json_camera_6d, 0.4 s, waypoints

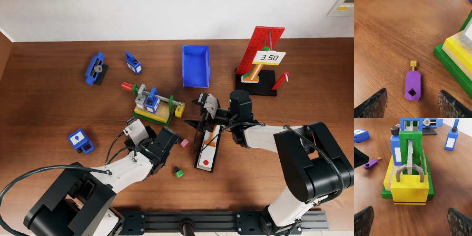R 53 -22 769, -87 -18 46, 36 -87 34, 78. L -149 56 777, -48 -38 79, 80 -56 22, 54. Camera 790, -1 -37 -93
{"right": {"position": [0.053, -0.022, 0.769], "rotation": [-0.339, -0.459, -0.821, 0.358, -0.870, 0.339], "gripper": 0.078}, "left": {"position": [-0.149, 0.056, 0.777], "rotation": [-0.361, -0.735, -0.574, 0.798, -0.562, 0.217], "gripper": 0.054}}

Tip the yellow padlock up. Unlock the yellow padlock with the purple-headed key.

{"right": {"position": [0.009, -0.030, 0.787], "rotation": [-0.309, -0.461, -0.832, 0.353, -0.868, 0.350], "gripper": 0.070}, "left": {"position": [-0.164, 0.050, 0.819], "rotation": [-0.361, -0.738, -0.569, 0.799, -0.560, 0.219], "gripper": 0.053}}
